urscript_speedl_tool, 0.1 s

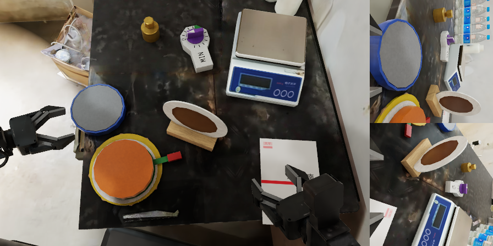R 175 596 109, -30 58 75, 93 0 37, 70. L -296 694 263, 86 30 41, 43 0 -90, 70. Camera 719, 0 93 36, 100 0 0

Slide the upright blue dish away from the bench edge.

speedl(in_tool([0.000, 0.000, 0.000, 0.00, 0.00, 0.00]), a=5) # right
rq_move(88) # right
speedl(in_tool([0.018, -0.021, 0.026, 0.03, 0.02, 0.01]), a=5) # left
rq_move(87) # left
